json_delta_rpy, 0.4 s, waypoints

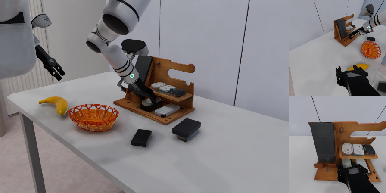R 470 -60 46, 64 4 -76, 6 -100 0, 49. L 293 252 119, 44 -37 -82, -65 -76 0, 61. Camera -152 -612 371, 69 63 -35, 67 -74 0

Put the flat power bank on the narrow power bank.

{"right": {"position": {"x": -32.2, "y": -7.2, "z": 35.6}, "rotation": {"roll": -0.1, "pitch": 0.0, "yaw": -0.1}}, "left": {"position": {"x": -0.2, "y": -0.1, "z": -0.1}, "grip": 1.00}}
